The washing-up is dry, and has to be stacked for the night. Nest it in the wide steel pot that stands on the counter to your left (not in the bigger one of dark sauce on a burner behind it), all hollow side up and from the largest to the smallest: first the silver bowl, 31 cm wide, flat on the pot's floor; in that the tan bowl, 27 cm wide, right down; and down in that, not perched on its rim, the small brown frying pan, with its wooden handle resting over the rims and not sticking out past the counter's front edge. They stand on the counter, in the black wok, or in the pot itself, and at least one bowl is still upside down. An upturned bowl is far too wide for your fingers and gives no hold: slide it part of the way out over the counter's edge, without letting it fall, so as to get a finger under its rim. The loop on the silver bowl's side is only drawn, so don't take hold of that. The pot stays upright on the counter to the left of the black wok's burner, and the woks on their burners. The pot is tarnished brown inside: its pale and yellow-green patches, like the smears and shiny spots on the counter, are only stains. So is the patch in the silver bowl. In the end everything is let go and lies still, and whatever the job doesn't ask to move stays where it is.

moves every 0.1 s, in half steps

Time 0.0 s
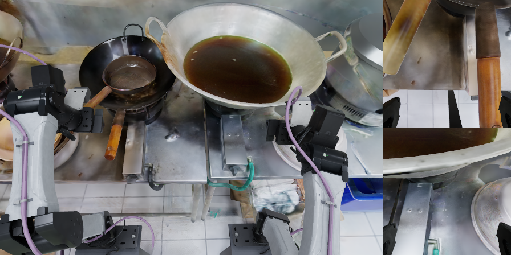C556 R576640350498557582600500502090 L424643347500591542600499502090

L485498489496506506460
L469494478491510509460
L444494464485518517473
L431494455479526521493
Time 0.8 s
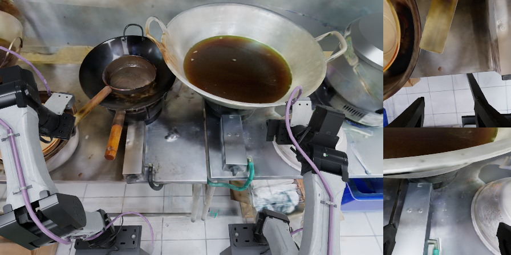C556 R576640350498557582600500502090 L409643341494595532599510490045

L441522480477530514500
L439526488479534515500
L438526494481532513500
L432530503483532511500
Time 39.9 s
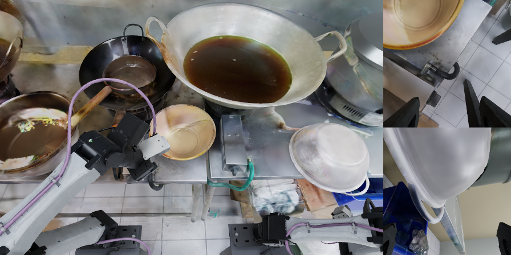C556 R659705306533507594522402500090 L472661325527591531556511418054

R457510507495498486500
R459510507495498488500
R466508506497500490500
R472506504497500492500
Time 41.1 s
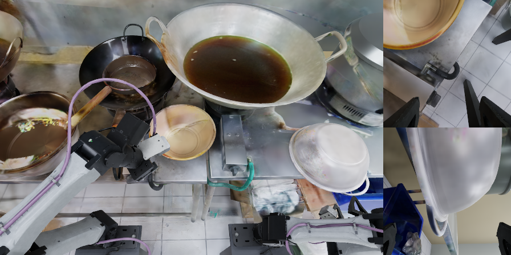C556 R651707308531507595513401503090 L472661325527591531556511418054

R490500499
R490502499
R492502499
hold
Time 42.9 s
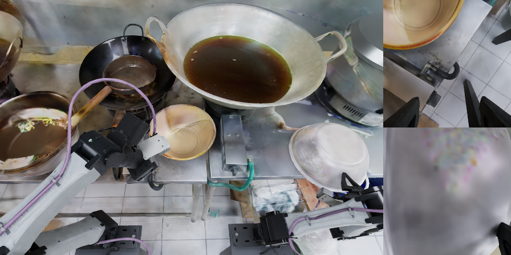C556 R650704330509505599503400505090 L472661325527591531556511418054

R517396513504504496500
R513386517506504500500
R510376525508502501500
R512368529508502499500
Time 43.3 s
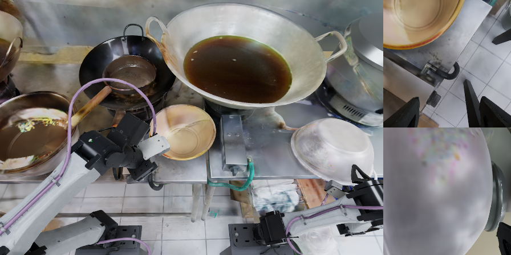C556 R651689332509503600502400503090 L472661325527591531556511418054

R510402523506504498500
R511438513504504500500
R512472505504506502500
R512482501502506502500
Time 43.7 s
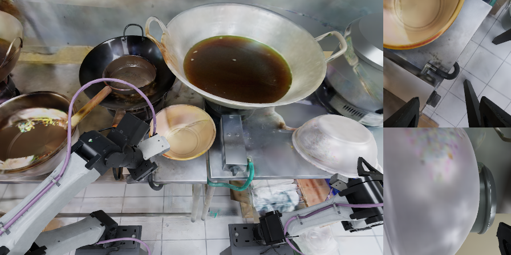C556 R651681334509501600502400501090 L472661325527591531556511418054

R512482501
R510484501
R510484501
R508484501
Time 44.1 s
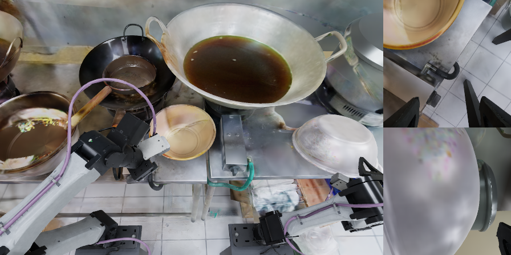C556 R652680334510501599504400501090 L472661325527591531556511418054

R506484502
R504486502
R502490502
R502494500
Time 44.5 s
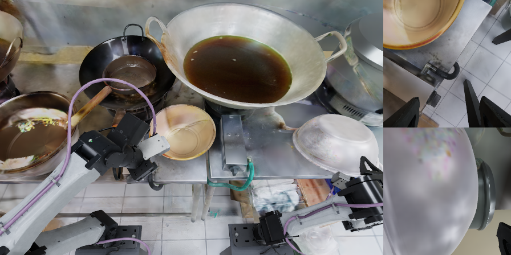C556 R652679334511501599503400500090 L472661325527591531556511418054

R502496500
hold
hold
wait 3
R499478508502498500500
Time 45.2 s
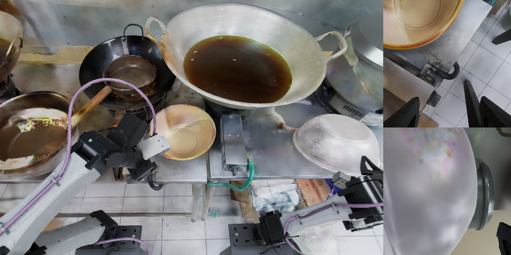C556 R653678334511500599502400500090 L472661325527591531556511418054

R501458518504498500500
R502428532506498498500
R503412542508500501500
R508410553510502503500
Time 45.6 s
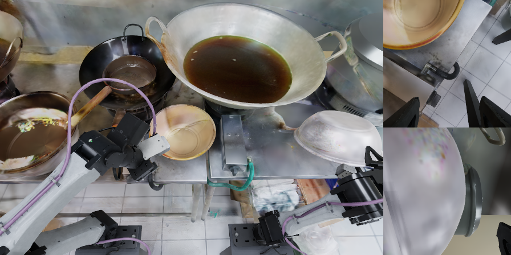C556 R652666340508497600496400497090 L472661325527591531556511418054

R512416555509506509500
R520426558509508513500
R522432560509508515500
R524444558509508515500
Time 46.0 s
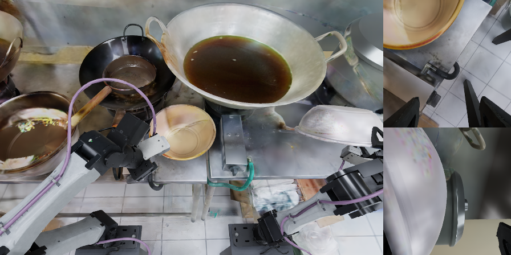C556 R652654349506492599494400492090 L472661325527591531556511418054

R526454556507510515500
R525472544505510514500
R524484534503510514500
R522496524501510514500
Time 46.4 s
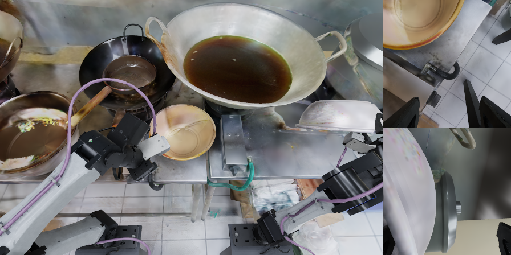C556 R653646357506488599495401488090 L472661325527591531556511418054

R521502517499510514500
R519506517499508512500
R519506519499508510500
R517506521499506508500
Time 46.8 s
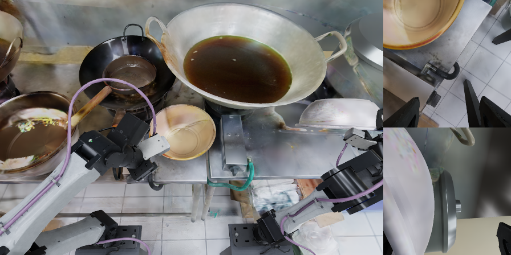C556 R654644360508487599497401487090 L472661325527591531556511418054

R517510521497506508500
R517514517497506510500
R517518511497506510500
R516520507497506508500
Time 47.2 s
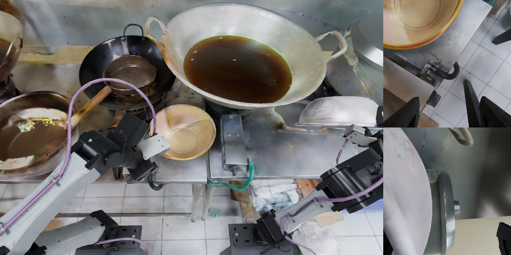C556 R654643362508487599497401487090 L472661325527591531556511418054

R516522505497506508500
R516522505497506508500
R516522505497506508500
R514522505497506508500
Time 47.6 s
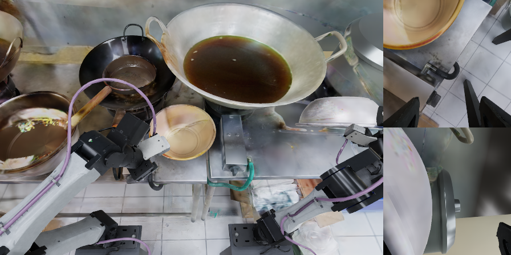C556 R654643362509487599498401487090 L472661325527591531556511418054

R512520505498504506500
R508518503498502506500
R504512502
R500504500
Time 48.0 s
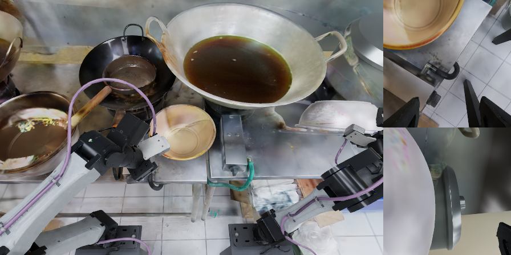C556 R656646362511488599501401488090 L472661325527591531556511418054

hold
hold
hold
R498500504502498498460
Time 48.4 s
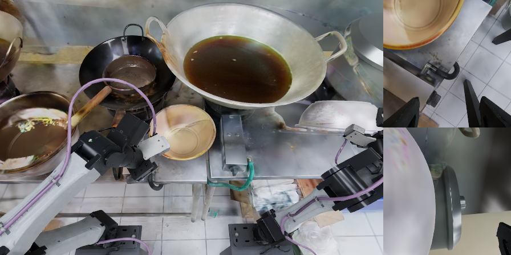C556 R656646362511489599501401488081 L472661325527591531556511418054

R499500510504498498460
R501498514506498496460
R501492518510500495460
R501490520512500495460
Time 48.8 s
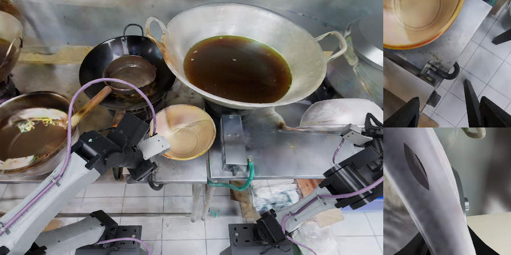C556 R656647365510486598499401486019 L472661325527591531556511418054

R501484520516502495477
R501516520509498509485
R502516522512500507485
R503504520510500507486
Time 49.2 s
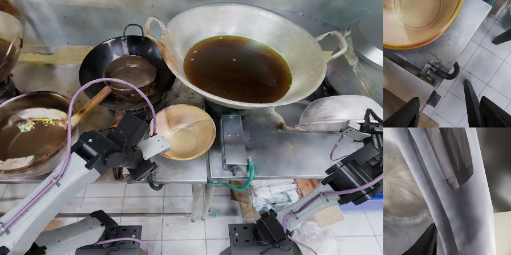C556 R657646368510479597495402480016 L472661325527591531556511418054

R503496512507500509490
R502472496503500508490
R503452482499500508490
R502430466491500507490
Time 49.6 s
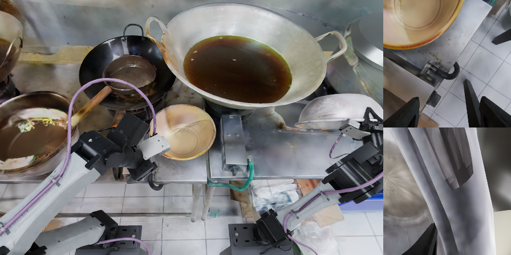C556 R657646370511480597499402480016 L472661325527591531556511418054

R499408452485498507490
R495414458490498501490
R494426468499500492490
R491442483503500486490
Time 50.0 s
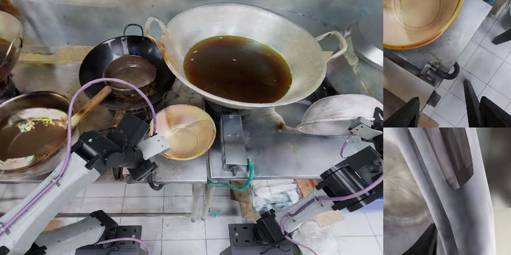C556 R658641365512489599507401488016 L472661325527591531556511418054

R489450489505498486490
R487444489507498482490
R487438489509498481490
R487438489509498481490
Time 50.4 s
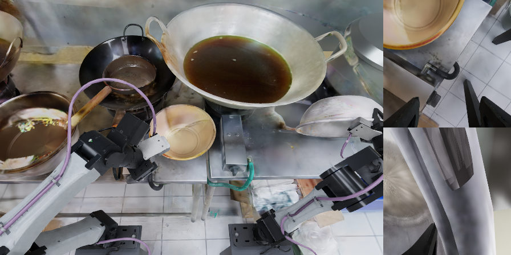C556 R658641365511490599508401489016 L472661325527591531556511418054

R489442491509500481490
R493456491507500484490
R498478494505502492490
R504500496
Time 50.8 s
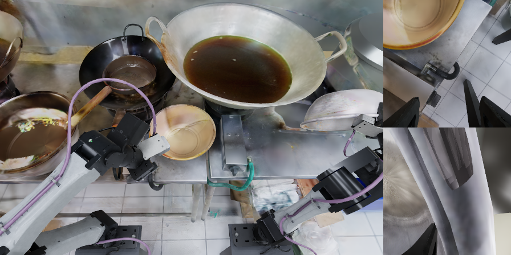C556 R656633364509485598498401485016 L472661325527591531556511418054

R506510500
R506512500
R504512502
R504512502
R504512502
R504512502
R504512502
R504512500
R504512502
R496498496495504508490 L507484488499494492500
R491486491493506510490 L514468479497488486500
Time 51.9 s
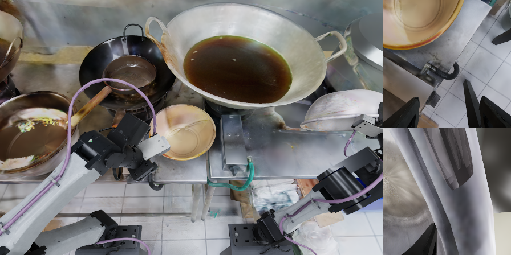C556 R656634364510485598500401485016 L472661325527591531556511418054

R473470480487510513490 L516446465496478476500
R458450471483512511490 L513428455494468470500
R445446462479514511490 L501424450490458465500
R443458458475514510490 L492430449488454465500
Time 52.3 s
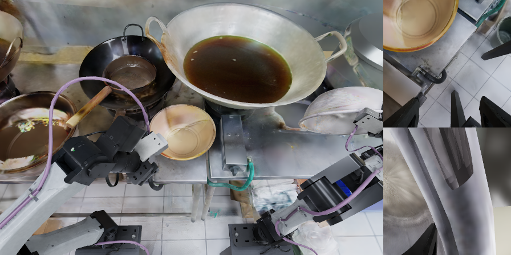C556 R651624359517492598505400491016 L475650318537586535567502426054

R445486454471516516490 L479442454484450467500
R447508450469516520490 L475452460482448469500
R446514444466518522490 L468464466482446473500
R440510440467516520490 L466472470480446477500
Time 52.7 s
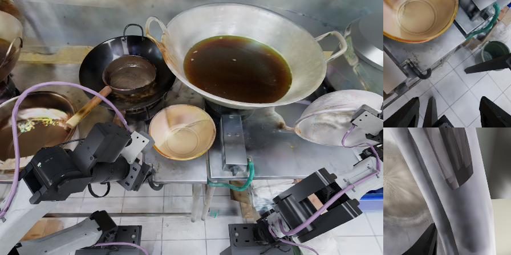C556 R643621351528507596512401504016 L472641311544581539580485442054

R430504439467514516490 L462486475479446481500
R424494439469510512490 L459494481479446484500
R433490453477504508490 L465500486483458491500
R427490459479500509490 L469504490482460493500
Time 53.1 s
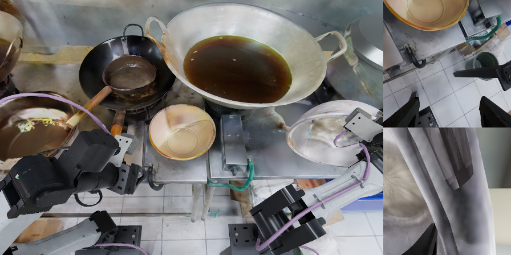C556 R635620343537521591518403515016 L468639308543581541588474460054

R421494460479498509490 L471506490484460493500
R418496462479496509490 L471506490486462493500
R406492465481492509490 L471508490486462493500
R400492471483488509490 L470510492484462495500
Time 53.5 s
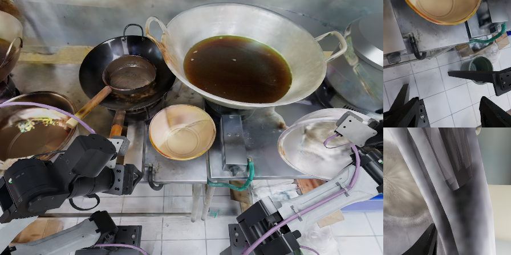C556 R624619335540533585523406525016 L464640306539582542592467479054

R394494473485486511490 L473514490484462495500
R417498484489484509490 L478512492488472497500
R412500492491480509490 L476512492488470497500
R408502498491474511490 L474514492486468497500
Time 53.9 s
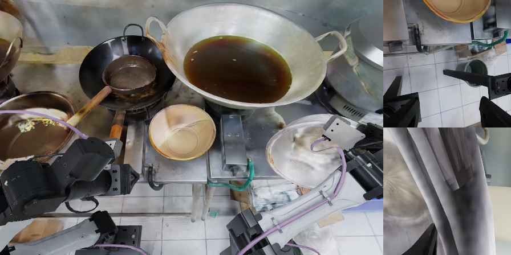C556 R613619331538540583526409532016 L462641304537583541592462494054

R392500496491472511490 L473516490484466497500
R408494498495474510490 L476514492488472499500
R406494501497470510490 L482512497492480501500
R403496505497466514490 L486510499496488504500
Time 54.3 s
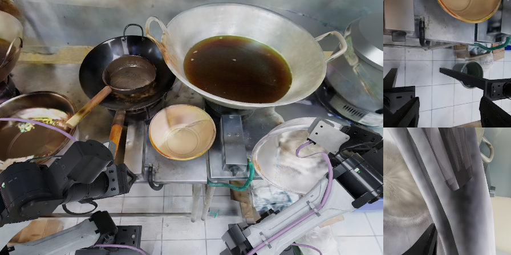C556 R602618329532544584525411537016 L460642303535584540591459505054

R391496508497460516490 L488510501498492506500
R383496508497456518490 L490508501500494506500
R379496506499454520490 L490508501500494506500
R391496506498458522490 L492508501500496506500
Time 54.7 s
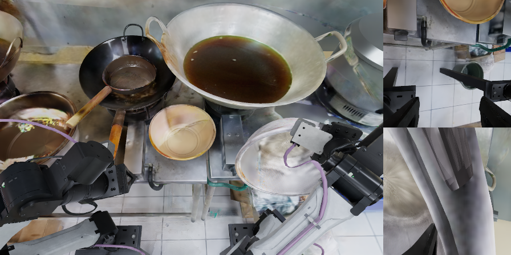C556 R586618330513548587521413544016 L460642303534585541591460508054

R391498506498458526490 L494506502
R391498508498458530490 L496506502
R405496505498464530490
R405498505493470536490
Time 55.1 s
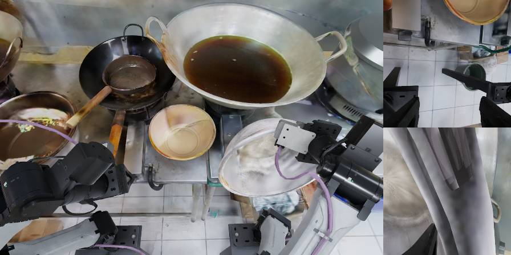C556 R574618331495550587519415550016 L459643303532585541592462509054

R403500505491472539490
R419500506491478535490
R427506509487488541490
R433514515481498545490
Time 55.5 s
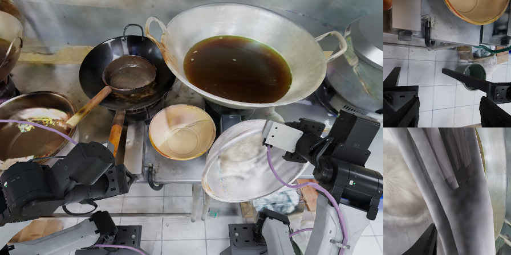C556 R561619332478553582525422557016 L459643303532586541592462509054

R430524523475502548490
R436536528468510554490
R452548533462522549490
R458552533461528547490
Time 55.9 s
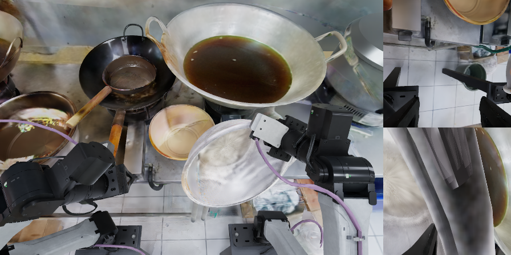C556 R552625334470559575540436566016 L459643303532586541592462509054

R460554529459530543490
R462554523459532541490
R465556518459532537490
R463560513457532535490
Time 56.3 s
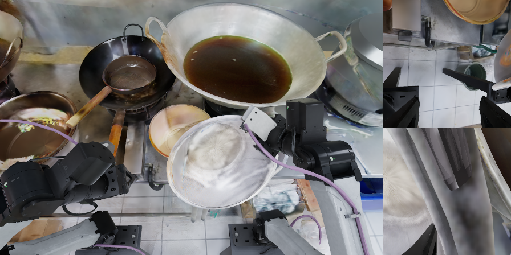C556 R549633337474569567558455568016 L459643303532586541592462508054

R464562505458534533490
R464566497456534531490
R465570488454534531490
R465570478454536529490
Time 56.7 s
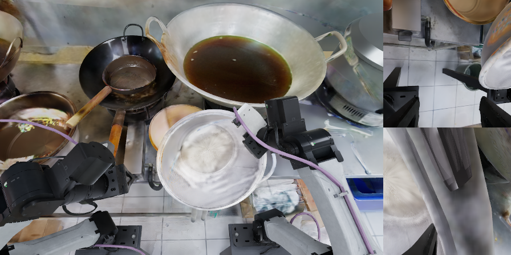C556 R546642339479578558573473563016 L459643303532586541592462508054

R466568468454536529490
R465568461452538529490
R465564451452538531490
R464562445454540531490
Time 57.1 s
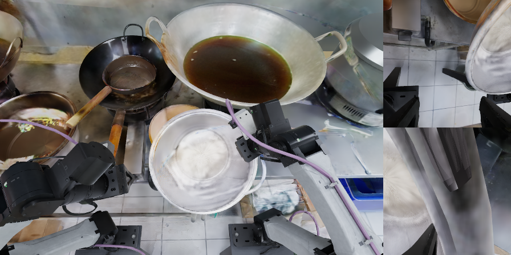C556 R543650335482586548586489550016 L459643303532586541592462508054

R460554441458538533490
R460546441464534532490
R464536447468530530490
R471522460476522526490
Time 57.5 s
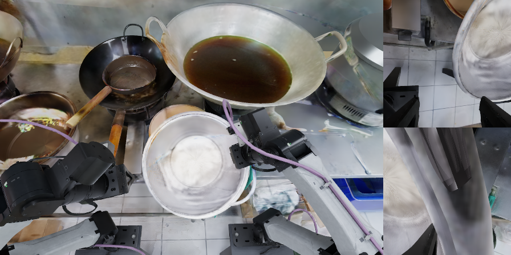C556 R540656330482590541593502537016 L459643303532586541592462508054

R470518466478518523490
R468516470481514521490
R464518469481510521490
R466520470483510521490
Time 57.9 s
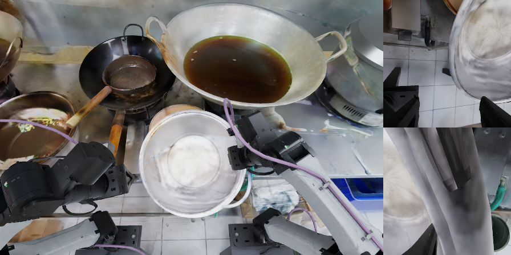C556 R538658327481590538596509526016 L459643303532586541592462508054

R468520472483510519490
R466516474483510519490
R467510478487508519490
R473508482489504517490
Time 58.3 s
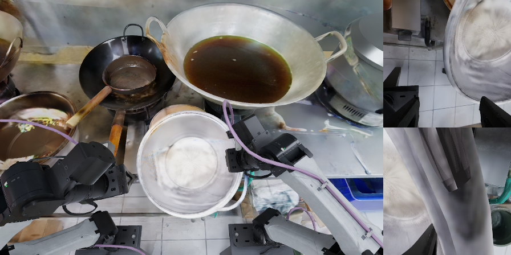C556 R537660325481591536597513520016 L459643303532586541592462508054

R477508484489500515490
R477504488491496513490
R477502488493496514490
R475502488493494514490
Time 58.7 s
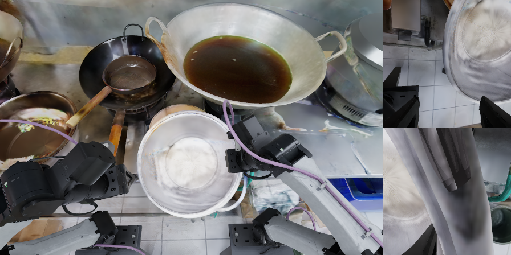C556 R537661325481592535598513518016 L459643303532586541592462508054

R477502488493494514490
R477502488493494514490
R479500490493494512490
R482498493495496510490
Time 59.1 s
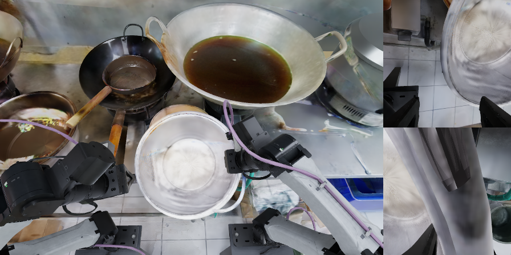C556 R535661324478592533597516518016 L459643303532586541592462508054

R488498495498496506490
R492498497
hold
hold
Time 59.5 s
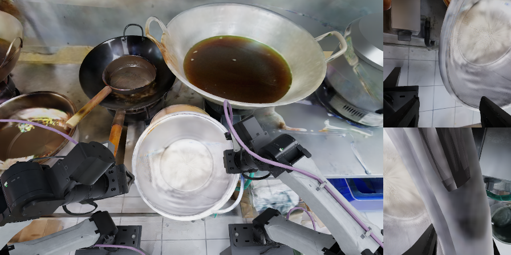C556 R534661323475591532596519519016 L459643303532586541592462508054

hold
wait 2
L509516513502500498500
L516532525506502496500
L527550538510504495500
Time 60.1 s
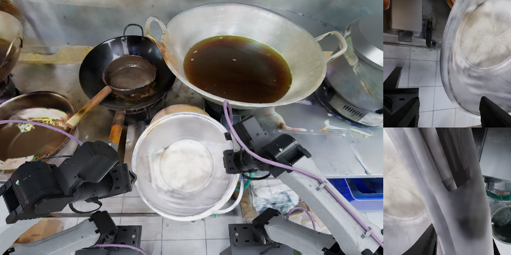C556 R534661323475591532596520520016 L460648305530586541592463510054

L535552545517506489500
L535534541517508487500
L537528541517506487500
L537520539515506489500
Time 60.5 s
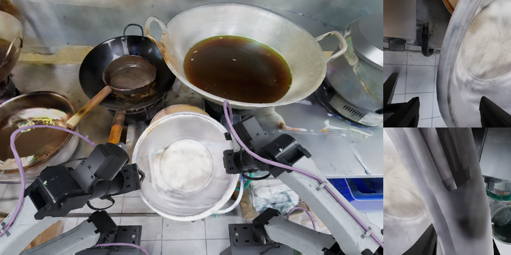C556 R534661323475591532596520520016 L463657310531585543592462509054

L534524534513506491500
L524512528511504493500
L520508523509504493500
L521508521506504494500
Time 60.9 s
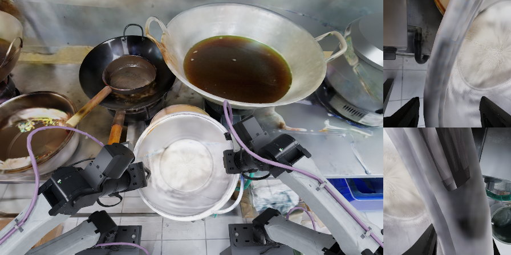C556 R534661323475591532596520520016 L467661315534582546591459506054

L519514517504504496500
L517512515504504496500
L513510513504504496500
L511506513504502496500
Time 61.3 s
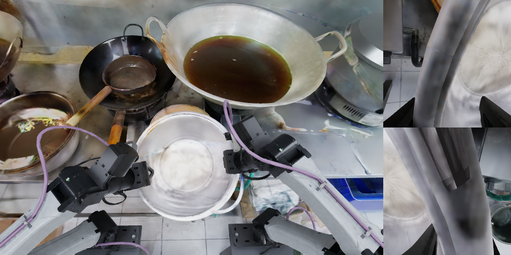C556 R534661323475591532596519520016 L468664317534582546591459506054

L511508511
L513508511
L509506509
L508500507
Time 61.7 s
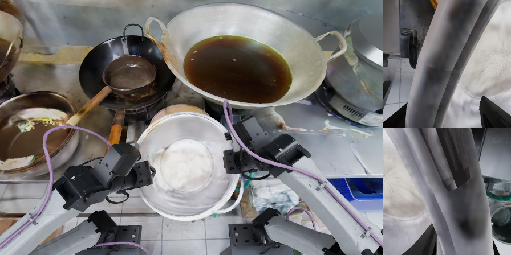C556 R534661324475591532596519520016 L469666318534582546591459506054

L506496504
L504496502
L504496500
hold
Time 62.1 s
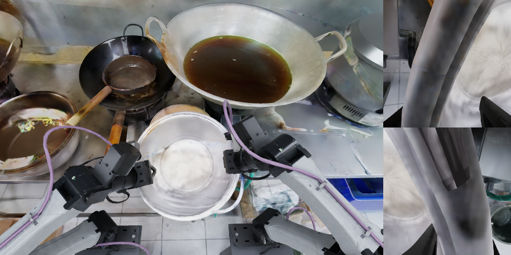C556 R534661324475591532596519520016 L470666318535581546591458505054

hold
L500498500502502500460
L498500500502502500460
L496502500500502500464
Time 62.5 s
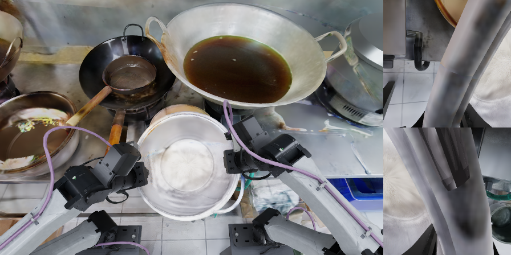C556 R534661324476592532596519519016 L468667318532583547592461507017

L506492500503504492484
L504494500502504494484
L504496498502504494484
L504494498502504494490
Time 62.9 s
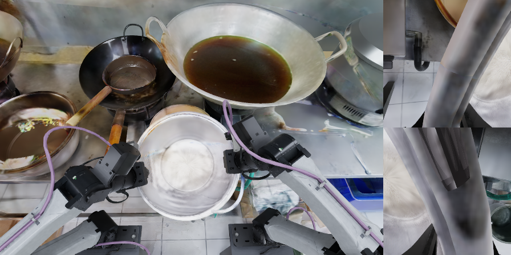C556 R534661324476592532596518519016 L468668319532583546592461506017

L504494498502504494490
L502492496502504496490
L504492496500504496490
L504492496500504496490
